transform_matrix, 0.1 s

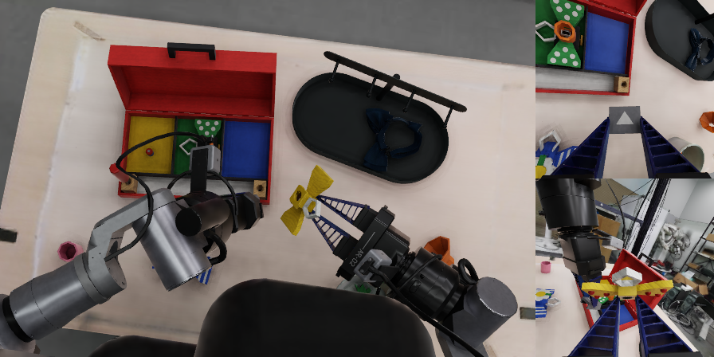R 291 -42 219, 45 89 1, 83 -42 37, 22. L 290 70 116, 36 -27 -89, 19 -92 35, 40. Camera 137 10 1222, 18 2 -98, 14 -99 0
right matrix: -0.335 0.827 0.451 0.291 0.157 -0.422 0.893 -0.042 0.929 0.370 0.011 0.219; gripper: 0.022
left matrix: 0.914 0.190 0.359 0.290 0.297 -0.915 -0.272 0.070 0.278 0.355 -0.893 0.116; gripper: 0.040

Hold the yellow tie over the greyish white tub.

right matrix: -0.333 0.828 0.451 0.291 0.158 -0.423 0.892 -0.042 0.930 0.368 0.010 0.219; gripper: 0.000
left matrix: 0.920 0.051 0.388 0.282 0.161 -0.953 -0.258 0.066 0.356 0.300 -0.885 0.100; gripper: 0.000
